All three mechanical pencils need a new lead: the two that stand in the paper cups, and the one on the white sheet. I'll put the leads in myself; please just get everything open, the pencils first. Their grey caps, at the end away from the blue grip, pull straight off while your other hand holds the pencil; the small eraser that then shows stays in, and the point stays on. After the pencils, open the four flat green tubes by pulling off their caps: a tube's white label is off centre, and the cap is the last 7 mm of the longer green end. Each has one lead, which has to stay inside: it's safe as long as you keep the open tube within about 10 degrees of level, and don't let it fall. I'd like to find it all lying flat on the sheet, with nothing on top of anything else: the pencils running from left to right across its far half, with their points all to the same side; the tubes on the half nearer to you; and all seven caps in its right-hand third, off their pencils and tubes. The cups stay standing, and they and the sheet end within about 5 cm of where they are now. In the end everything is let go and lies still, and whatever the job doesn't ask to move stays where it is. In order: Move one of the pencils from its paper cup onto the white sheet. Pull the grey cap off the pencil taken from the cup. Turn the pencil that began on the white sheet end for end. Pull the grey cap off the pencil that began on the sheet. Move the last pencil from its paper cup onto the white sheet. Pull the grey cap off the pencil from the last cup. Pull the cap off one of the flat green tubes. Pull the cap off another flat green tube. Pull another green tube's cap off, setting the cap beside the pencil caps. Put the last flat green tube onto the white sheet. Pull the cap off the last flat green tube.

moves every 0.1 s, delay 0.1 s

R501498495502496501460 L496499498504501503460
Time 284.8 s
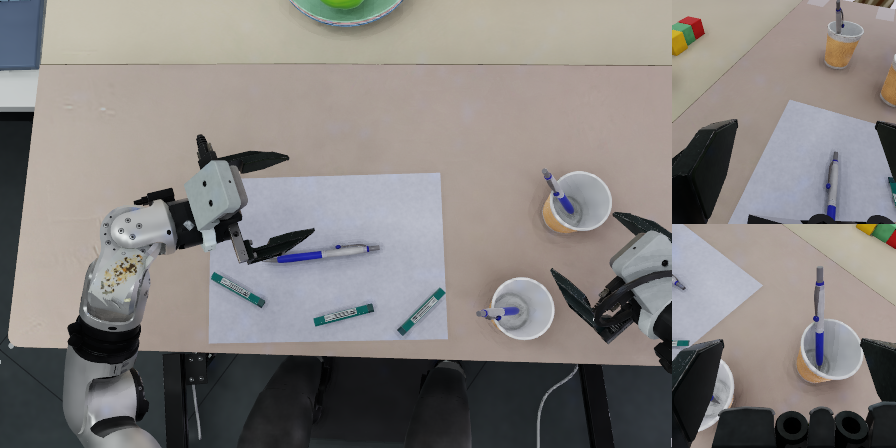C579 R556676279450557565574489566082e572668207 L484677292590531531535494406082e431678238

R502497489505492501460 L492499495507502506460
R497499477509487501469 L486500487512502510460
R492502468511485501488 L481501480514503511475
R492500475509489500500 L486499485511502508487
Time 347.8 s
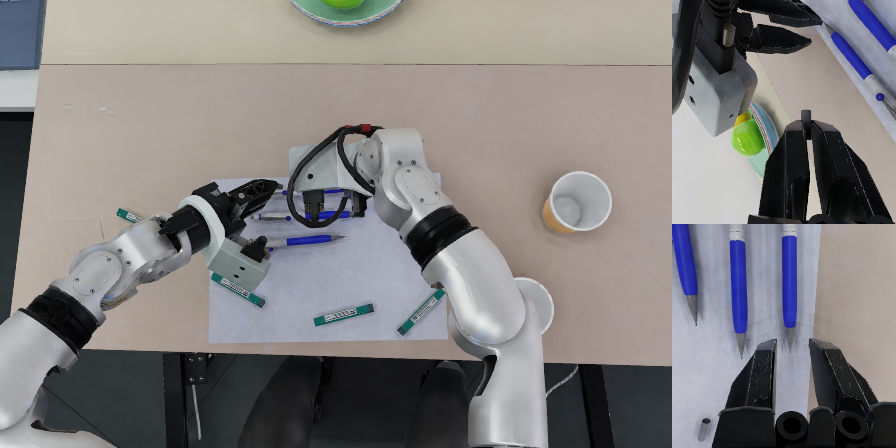C579 R497707303473596505496493600019e529656259 L476692296566557549455582465005e423648241

R521485499499501502500 L520514490484499498500
R526484500499503503500 L522516490482499498500
R526486502500503502500 L520514491484500498500
R524487500499503502500 L520515491483499498500
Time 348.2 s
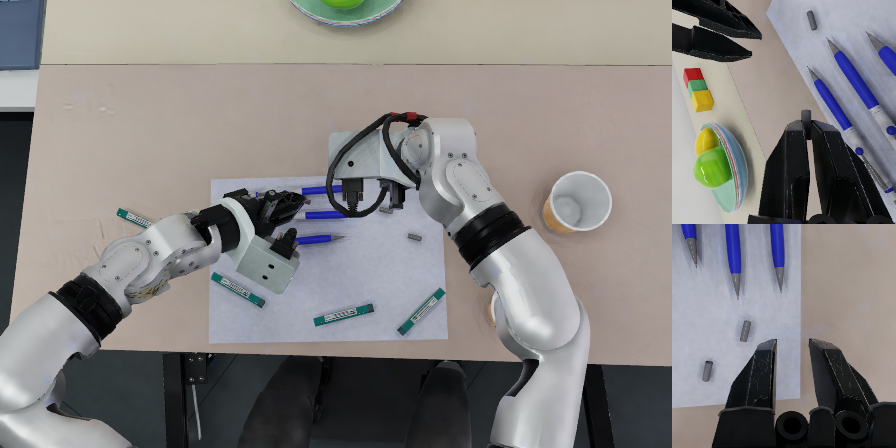C579 R508700304471595507501493600019e540653258 L485697292568565536458573447005e427651246

R528487500499503503500 L521516492482498498500
R526489501500503503500 L519513493485499498500
R517493500500502503500 L520514493484499498500
R511496499499502502500 L522516492481499498500
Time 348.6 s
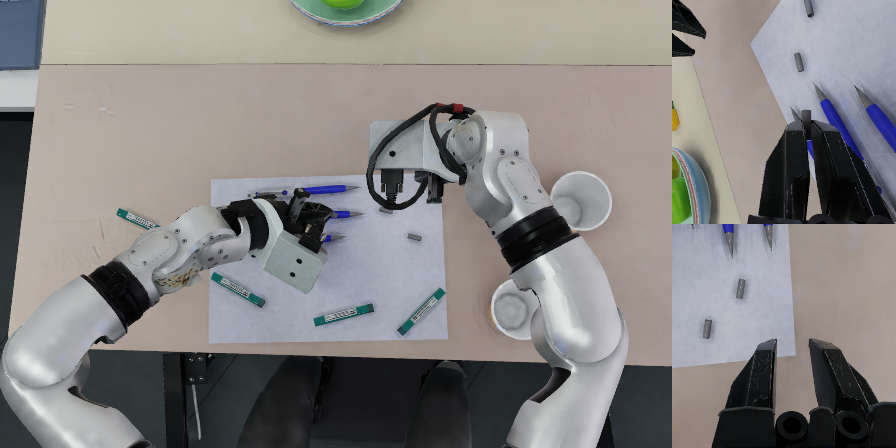C579 R516695304468594509504492600019e546650256 L491701291568569526461563433005e432654250

R510498500 L528520491478499498500
R505501499 L525519491479498498500
R502503499 L517515494484498499500e516516508
R502503499 L513513495487498499500e513515505
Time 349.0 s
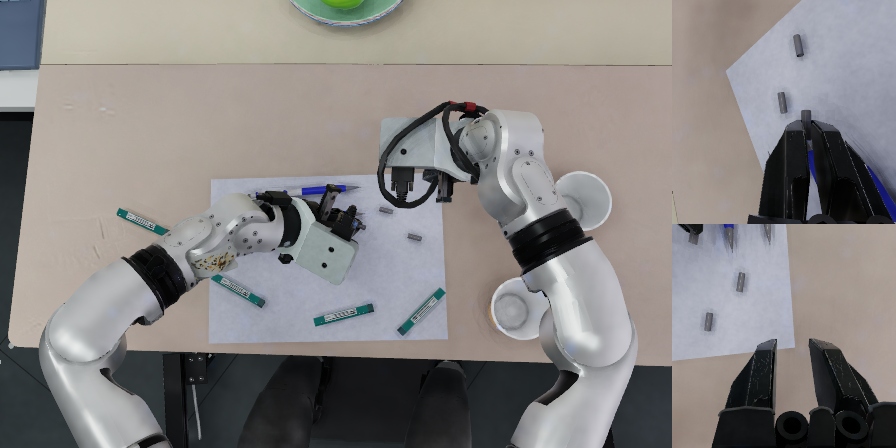C579 R517694304467594509505492600019e548650255 L500707287569572509462546420005e438658254

R502503499 L512509497489499498500
R502503499 L512508497490500498500
R502503499 L511507497492500498500
R502502500 L509506496493500499500
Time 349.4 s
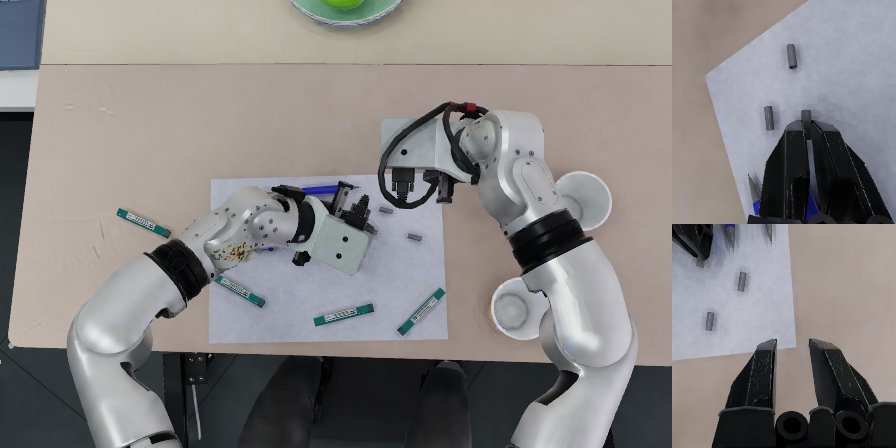C579 R518695304467594509506493600019e548650255 L503710287570571502465537414005e442662256

L507505496495501499500
L506506496493501499500
L506507496491501498500
L507507496489500498500
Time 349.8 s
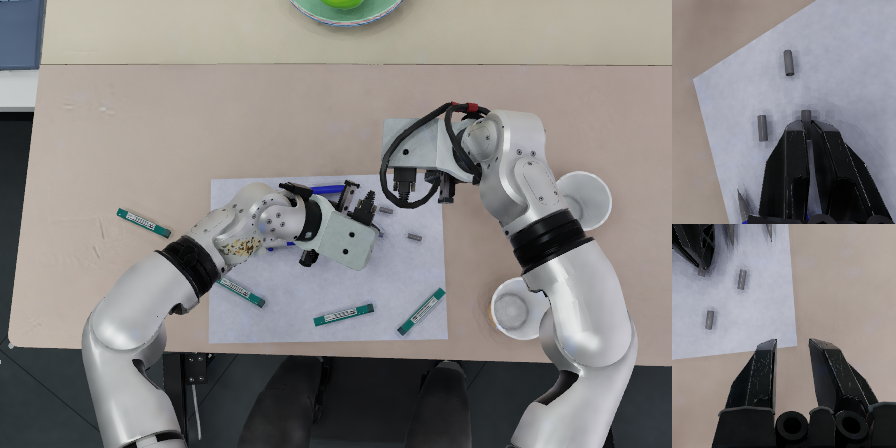C579 R518695304467594508506493600019e548650255 L505712286570571497465531411005e445664256

L505504497492500499500
L503502497496501499500
L502501497
L503500497
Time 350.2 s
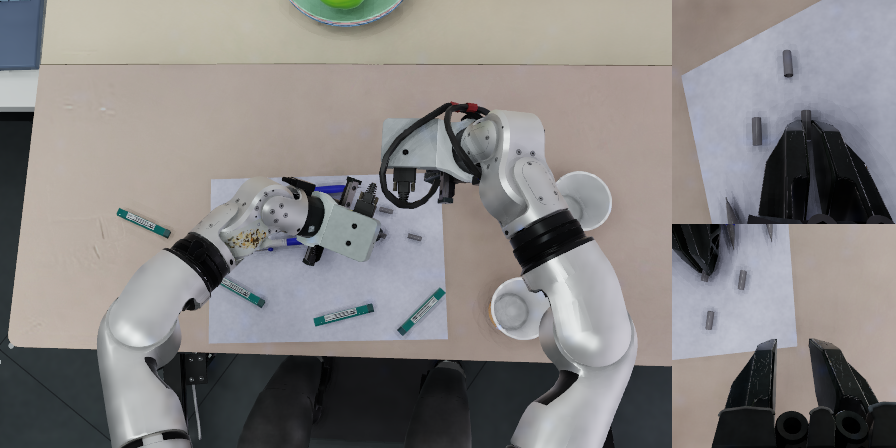C579 R518695304467594508506493600019e548650255 L505713286571570493467525409005e448665257

L503500496
L503500496
L503500497
L501501498
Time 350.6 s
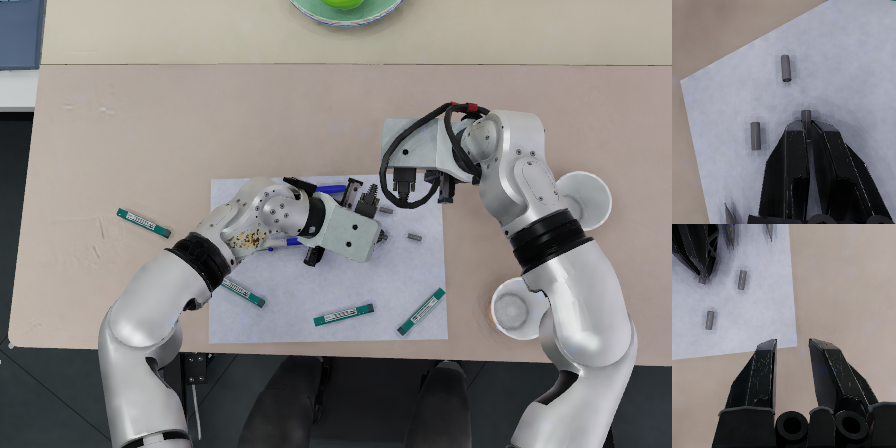C579 R518695304467594508506493600019e548650255 L506713286572569492466525409005e448666257

hold
hold
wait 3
R499497492499497503505 L500500500500500501511
R498494485498494507505 L500500501500500501511
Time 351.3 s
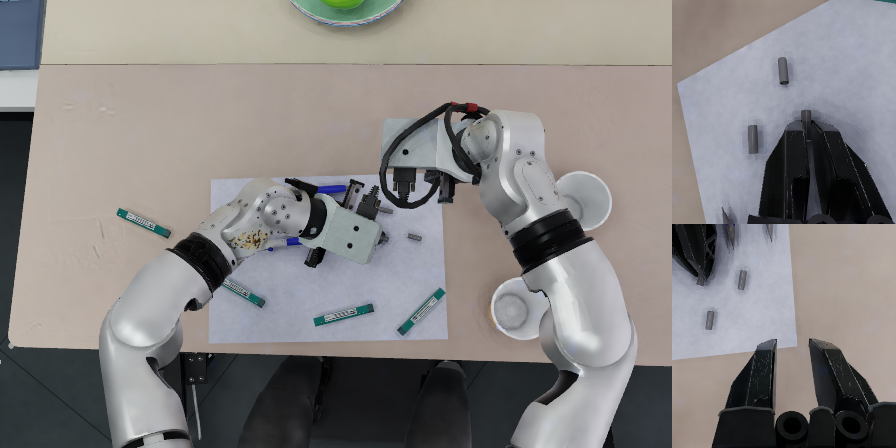C579 R518695303466594508506493600021e549651254 L506713285571569492465525410009e448665257

R494497472498491509500 L498495501500499501507
R487501464498490510500 L497488501
R484504459498491510500 L497484500
R485501473498494507500 L500488500
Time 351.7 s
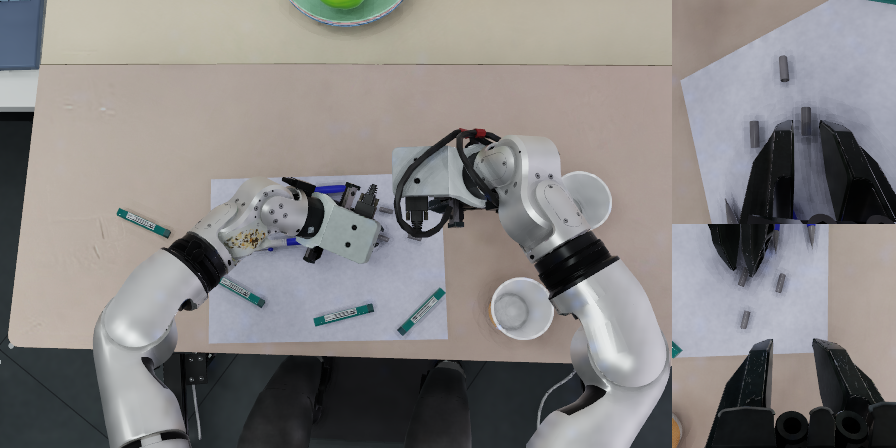C579 R517696292457590501497497600024e556652250 L505711285571570492466524409015e446664257

R486503473499494507500 L496490495499498499512
R486506470499494507500 L493490490498495499512
R485509462498492509500 L490488486497492499507
R486505472499494507500 L495492486497495499500
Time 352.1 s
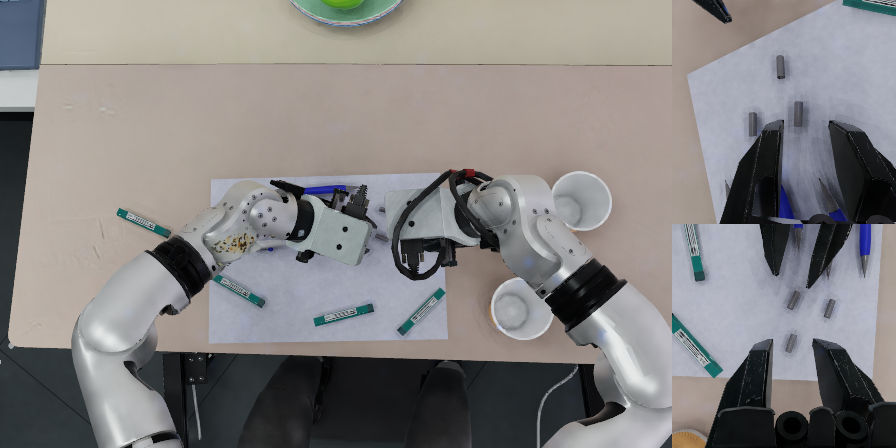C579 R513699282450587496490499599024e561654246 L502708283571570495471523407027e441661255

R486506472499494507500 L494494485497493500500
R485509469499493508500 L492495484496491500500
R484513463497492509500 L487495480495488501500
R488507475499494507500 L493497485496492500500
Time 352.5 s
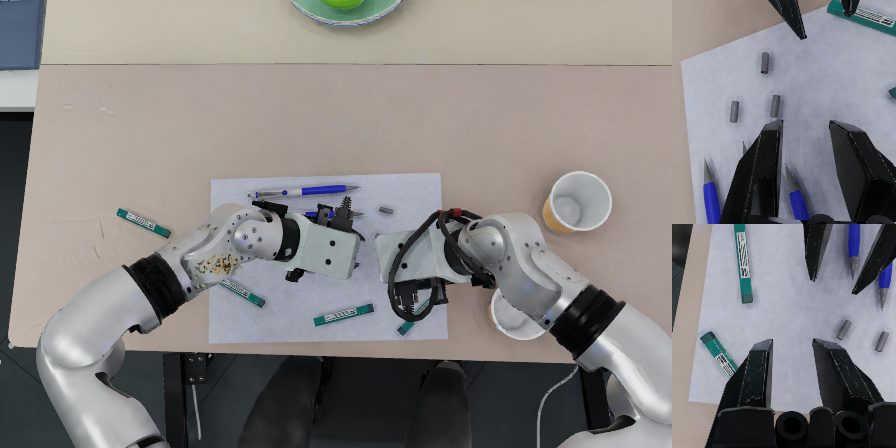C579 R508703271444582490482500598024e564656242 L498706278571571500481519404027e434658252

R490506482499494507500 L490497481495490500500
R491508484498493508500 L486497477494486500500
R491512487498495506500 L480496470492482500500
R493513493500497503500 L484495468492484500500
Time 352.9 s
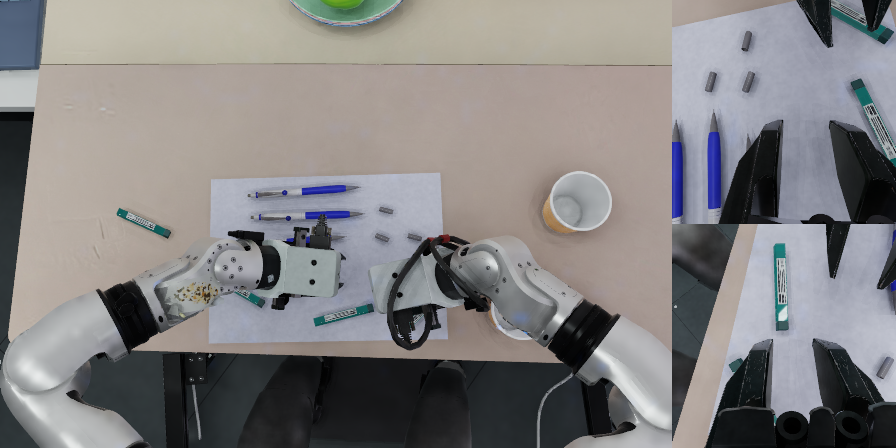C579 R505705266438577485476500597024e564659240 L493705273570572506494513401027e428655247

R496510497 L490496478495489500500
R499506498 L492499481495491500500
R500502498 L492501483496491500500
R500502498 L490501483495490500500
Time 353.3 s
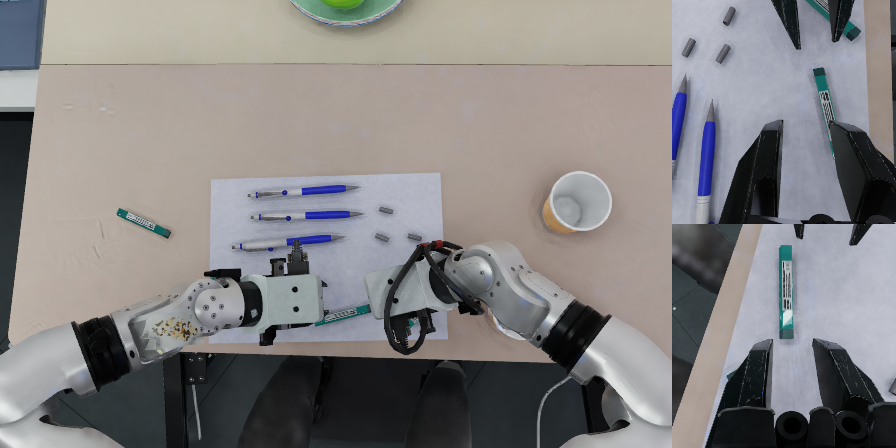C579 R504707265438577484475499597024e564661240 L488704265568573512511506401027e422652240

R500502498 L493500486496492500500
R500502498 L495503488496492500500
R500501498 L496505490496491500500
L497506492496492500500
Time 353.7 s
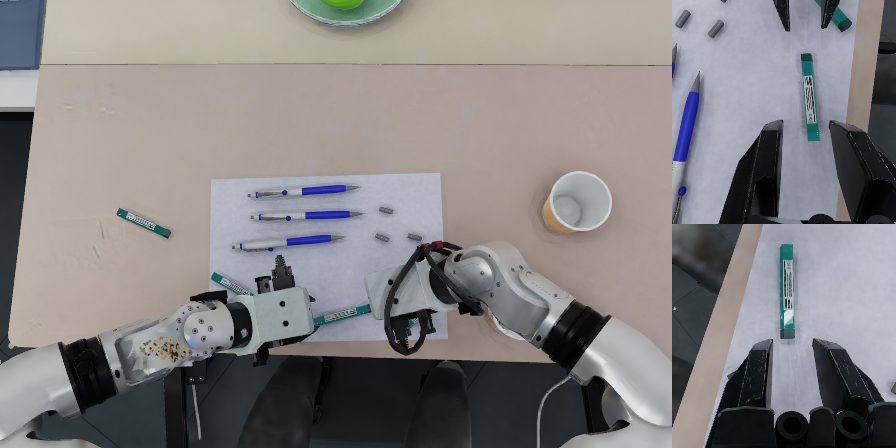C579 R504708265438576484475499597024e564661240 L486704261566573516522502402027e420651237

L499507495497495501500
L501509497
L502511497
L502510498
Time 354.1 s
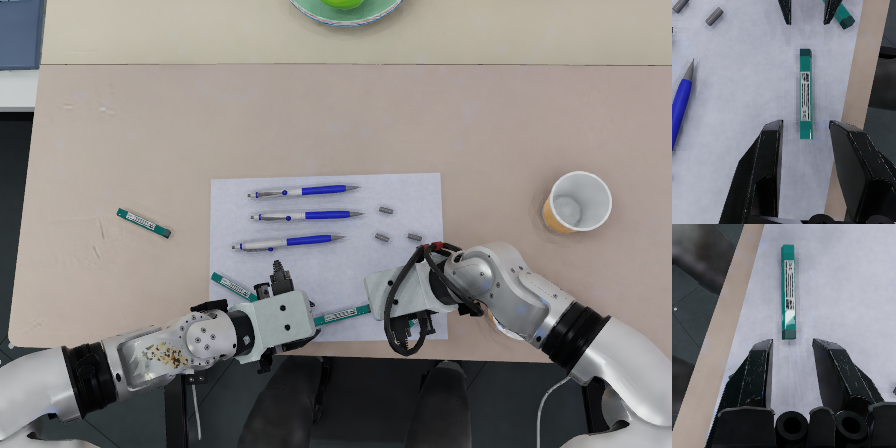C579 R504708265437576484475499597024e564661240 L487706260566573518526500403027e420652237

L500507499
L499505499
L498504498
L499503498
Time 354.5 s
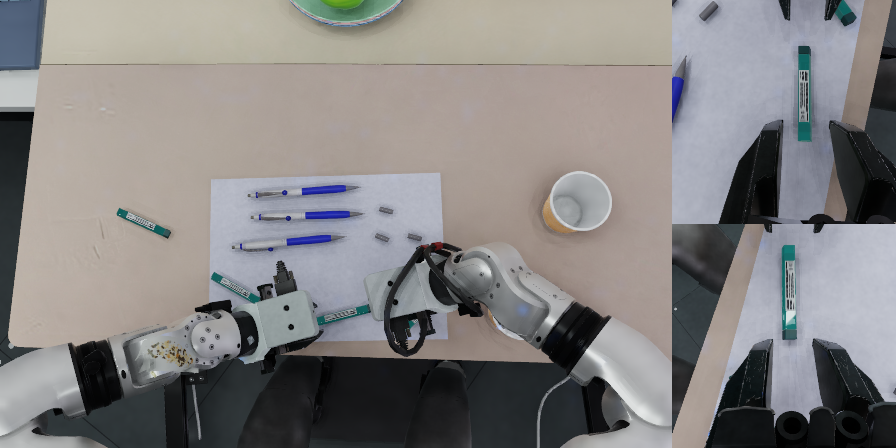C579 R504708265437576484475500597024e564661240 L487707260565574518526500404027e421653237

L499502499
L499502499
L500502499
hold
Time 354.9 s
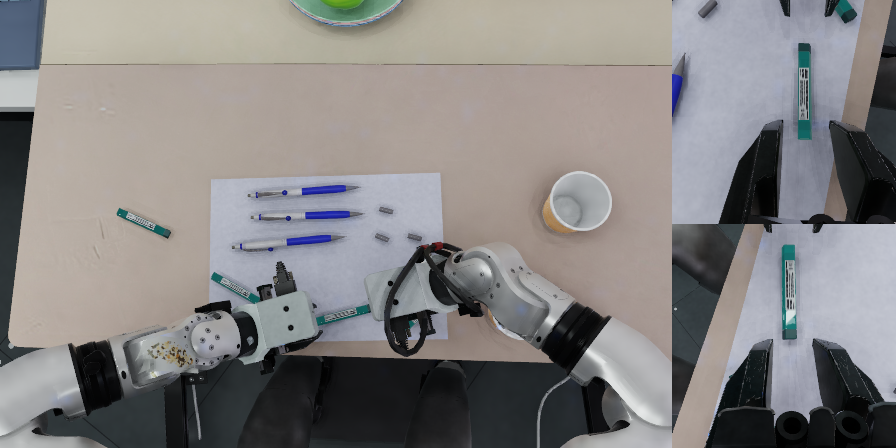C579 R504708265437576484475500597024e564661240 L486707260565574518526500404027e421653237

hold
hold
hold
R498507499 L503507500
R495513498 L506514501500501499500
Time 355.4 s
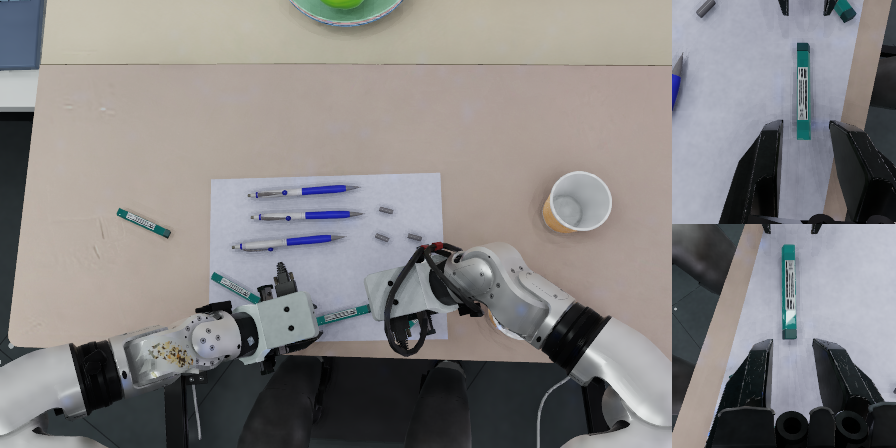C579 R504708265437576484475500597024e564662240 L487708260565574517526500403027e421654238

R494517498500500499500 L507517501
R494516499 L506515503
R497512500 L504510503
R499508501 L502506502
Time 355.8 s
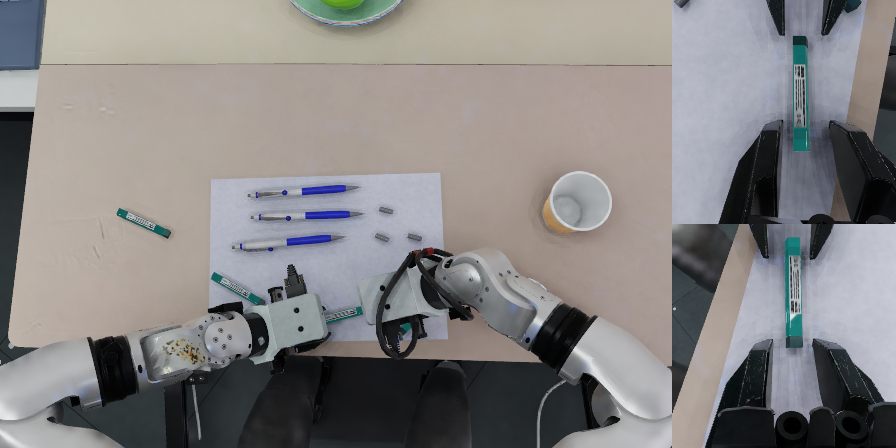C579 R501713264438577484475500597024e562664241 L489714260566574516525499403027e423657240

R500504501 L500502502500500500494
R499502500 L499502500500500500494
L499502500
L499502499
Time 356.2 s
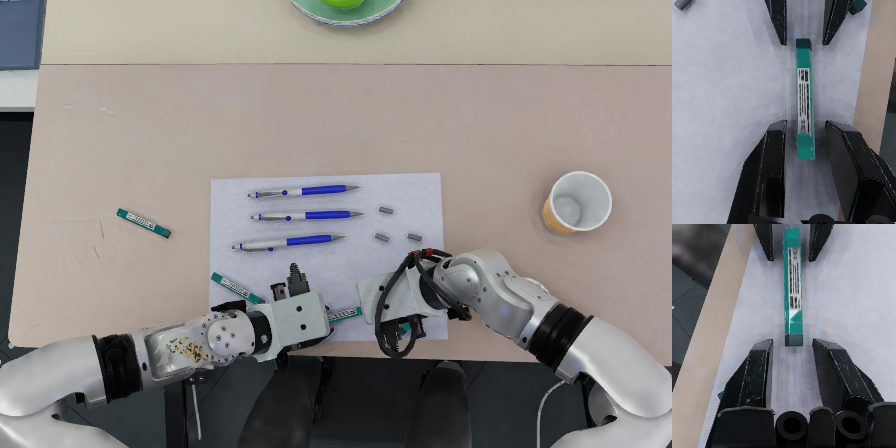C579 R502714264438577484475500597024e562665241 L490714260567573517525500403022e423658240

L498502499
L499502499
R500501500499500500476 L499502499499500501478
R500500500499500500476 L499501499499500501478
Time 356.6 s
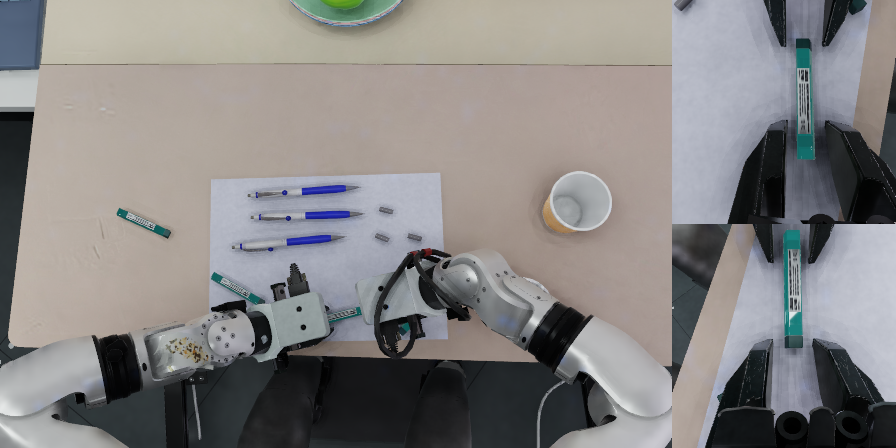C579 R501714264438577485475499597012e562665241 L490714260567572517524500403010e423658240

R500500499499500500488 L498502500499499501490
R501501500500500499492 L499501500499500501492
R501501500500500499492 L499501500500500501492
R501501500500500499492 L499501500500500501492
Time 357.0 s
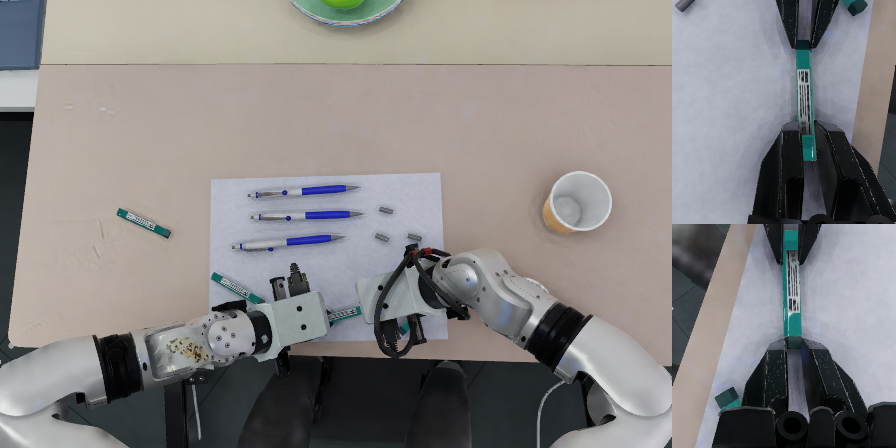C579 R501714264438577484475499597009e562665241 L490714261567573517525500403009e423658240

R500500500
hold
R503497501 L499498499
R506495501 L499495499
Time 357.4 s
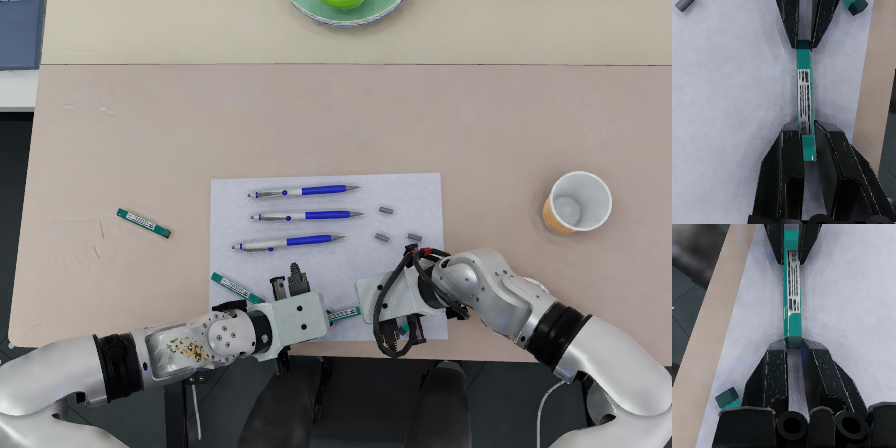C579 R501714264438577484475500597009e562665241 L490714261566573517525500403009e423658240

R510495502 L499495499
R510496504 L500496501
R508496505 L502496502
R507496506 L502496502
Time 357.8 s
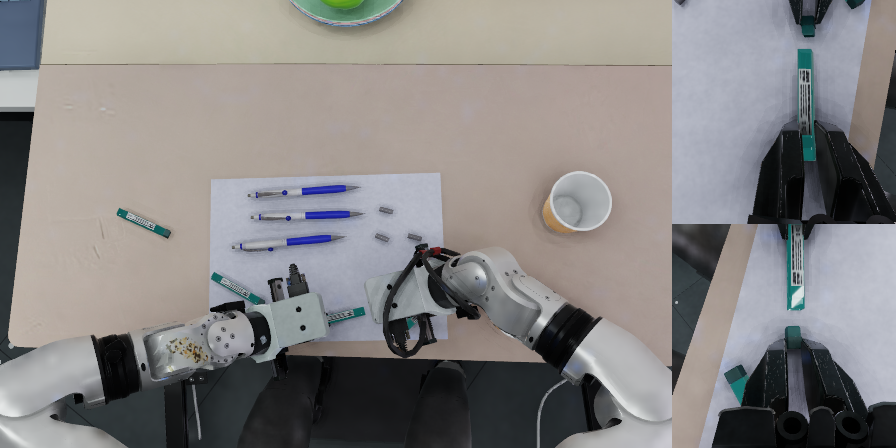C579 R505714264440578483475501597009e563664240 L489714260565574516525500403009e423658240

R507495506501499502492 L502497502
R506493506501498502492 L502497502
R504493505501498502492 L502498502
R504496506501498502492 L502498502
